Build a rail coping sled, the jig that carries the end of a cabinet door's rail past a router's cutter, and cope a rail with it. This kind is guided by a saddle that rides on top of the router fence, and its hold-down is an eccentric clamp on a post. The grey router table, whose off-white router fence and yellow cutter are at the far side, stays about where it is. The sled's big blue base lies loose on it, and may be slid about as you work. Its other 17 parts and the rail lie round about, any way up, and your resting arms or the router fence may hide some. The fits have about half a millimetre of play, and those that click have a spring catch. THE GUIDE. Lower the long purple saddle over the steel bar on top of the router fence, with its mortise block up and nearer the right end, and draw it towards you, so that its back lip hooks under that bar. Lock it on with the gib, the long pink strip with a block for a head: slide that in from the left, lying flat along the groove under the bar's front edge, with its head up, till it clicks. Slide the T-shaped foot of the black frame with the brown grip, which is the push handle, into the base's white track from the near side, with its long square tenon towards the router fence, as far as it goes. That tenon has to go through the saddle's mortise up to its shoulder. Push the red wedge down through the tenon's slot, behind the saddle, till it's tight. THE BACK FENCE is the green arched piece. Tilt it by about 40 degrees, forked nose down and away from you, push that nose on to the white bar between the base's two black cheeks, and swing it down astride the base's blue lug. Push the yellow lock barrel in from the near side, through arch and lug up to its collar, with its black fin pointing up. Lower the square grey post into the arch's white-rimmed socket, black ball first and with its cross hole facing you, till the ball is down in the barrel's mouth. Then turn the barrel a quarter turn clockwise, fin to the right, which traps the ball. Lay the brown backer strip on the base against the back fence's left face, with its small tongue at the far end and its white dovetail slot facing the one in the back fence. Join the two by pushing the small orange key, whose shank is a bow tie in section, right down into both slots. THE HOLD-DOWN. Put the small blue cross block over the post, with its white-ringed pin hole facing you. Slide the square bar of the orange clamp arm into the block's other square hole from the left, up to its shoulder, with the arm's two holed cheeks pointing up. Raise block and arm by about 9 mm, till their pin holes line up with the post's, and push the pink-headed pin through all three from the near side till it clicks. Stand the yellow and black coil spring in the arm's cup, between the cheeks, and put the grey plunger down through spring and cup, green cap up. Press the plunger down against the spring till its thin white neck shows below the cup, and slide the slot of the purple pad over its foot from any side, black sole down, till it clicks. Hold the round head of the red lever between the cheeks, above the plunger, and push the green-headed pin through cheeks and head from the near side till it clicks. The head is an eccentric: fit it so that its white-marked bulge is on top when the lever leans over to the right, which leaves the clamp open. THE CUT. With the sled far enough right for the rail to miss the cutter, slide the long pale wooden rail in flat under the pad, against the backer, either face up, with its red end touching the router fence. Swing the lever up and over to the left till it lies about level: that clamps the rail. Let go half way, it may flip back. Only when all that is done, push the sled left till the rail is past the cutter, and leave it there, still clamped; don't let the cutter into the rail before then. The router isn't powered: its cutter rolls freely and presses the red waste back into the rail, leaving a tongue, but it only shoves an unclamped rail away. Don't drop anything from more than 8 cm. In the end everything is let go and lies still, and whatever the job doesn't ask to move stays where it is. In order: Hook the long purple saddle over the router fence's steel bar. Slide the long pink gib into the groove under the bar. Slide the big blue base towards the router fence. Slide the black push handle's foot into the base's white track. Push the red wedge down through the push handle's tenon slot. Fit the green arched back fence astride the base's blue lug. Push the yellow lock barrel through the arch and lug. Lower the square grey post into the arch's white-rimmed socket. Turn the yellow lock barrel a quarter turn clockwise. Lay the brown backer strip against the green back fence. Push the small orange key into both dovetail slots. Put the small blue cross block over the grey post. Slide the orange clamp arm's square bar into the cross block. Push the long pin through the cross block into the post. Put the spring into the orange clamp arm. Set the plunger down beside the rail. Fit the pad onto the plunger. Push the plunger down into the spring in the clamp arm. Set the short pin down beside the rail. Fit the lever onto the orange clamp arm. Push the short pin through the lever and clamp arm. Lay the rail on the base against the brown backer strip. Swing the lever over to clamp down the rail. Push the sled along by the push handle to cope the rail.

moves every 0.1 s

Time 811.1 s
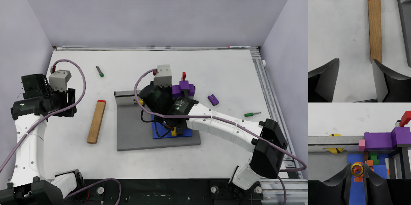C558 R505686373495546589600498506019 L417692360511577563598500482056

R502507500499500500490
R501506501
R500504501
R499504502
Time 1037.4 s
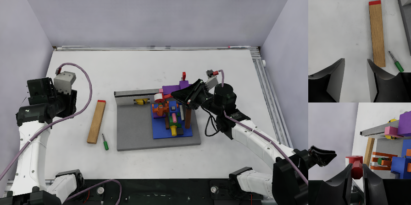C558 R519683371428520567539591515016 L419692361508573568598508480037

R502498503507502501490 L498500496495497494500
R503497503506502501490 L498499496495497494500
R503498503506502501490 L498499496495497494500
R502499503506502501490 L500498496496498495500
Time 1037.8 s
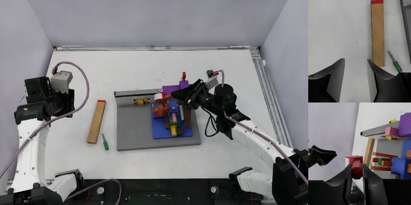C558 R519683371428519567539591516016 L417693361507574567599505484037

R503499503505502501490 L502498496496500495500
R503499503505502501490 L503498496497501496500
R503499503505502501490 L503498496497501497500
R503499503505503501490 L502498496497501497500
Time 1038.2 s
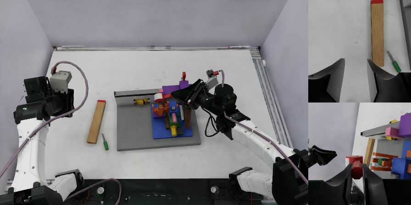C558 R519683371428519567539591516016 L417693361507574566599504485037

R503499504505503501490 L502498496497501497500
R503499504505503501490 L502498496497501497500
R502499503505502501490 L502498497497501497500
R502499503505502501490 L503498497497501497500
R502499503505502501490 L502498497498501498500
R502499503505502501490 L503499497498501498500
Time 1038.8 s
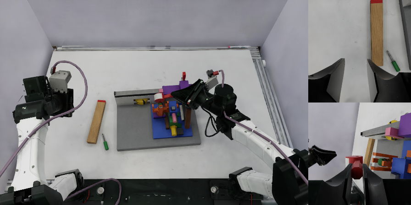C558 R519683371428519567539591516016 L417692361508575566599503485037

R502499503505502501490 L502499497498501498500
R502498503505502501490 L502499497498501498500
R502496503504502501490 L502499497
R501495502504501501490 L502499497
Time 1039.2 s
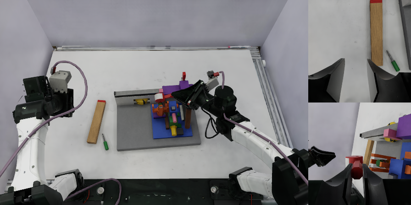C558 R519684371429517568539590517016 L417692361508575566599502485037

R500495502 L502499497
R500496501 L502499498
R500497501 L501499498
R500498501 L501499499
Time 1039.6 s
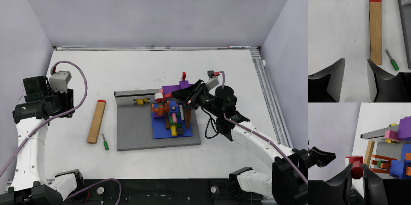C558 R519683372429516569539590519016 L418692360509575565599502485037

R500498501 L501498499
L501498499
hold
hold
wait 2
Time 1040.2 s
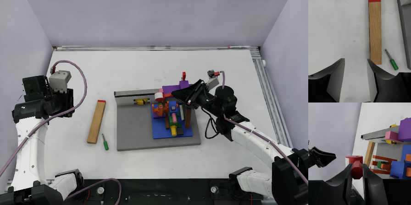C558 R519683372429515569539590519016 L418692360509575565599501484037

hold
hold
hold
hold
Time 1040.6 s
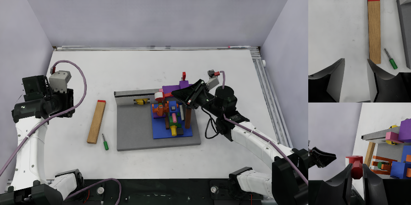C558 R519683372429515569538590520016 L418692360510576564599500484037

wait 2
R501502500
R501504500499500500490
R501506501
R501506502499499501490
R501504502
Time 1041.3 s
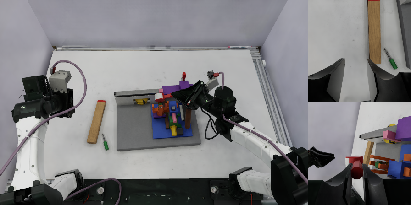C558 R519685372429516569539590519016 L418692360510576564599500484037

R502503502
R501501500499499501490
R501500500
hold
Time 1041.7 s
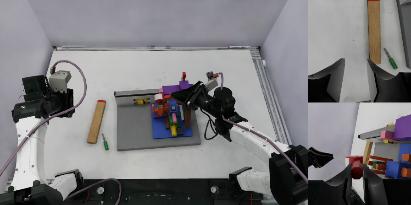C558 R519686372429516569539590518016 L418692360510576564599500484037

hold
R501498500
R501498500
R501498500
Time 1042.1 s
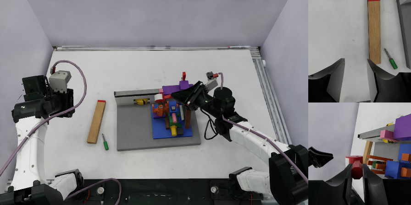C558 R519686372429517569539590518016 L418692360510576564599500484037

R501498500
R501498500
R502498500
R501498500
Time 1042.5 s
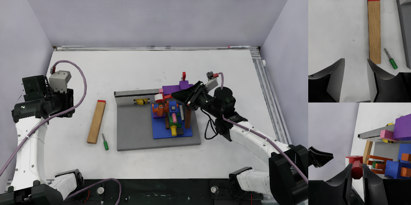C558 R519686372429517569539590518016 L418692360510576564599500484037

hold
hold
hold
hold
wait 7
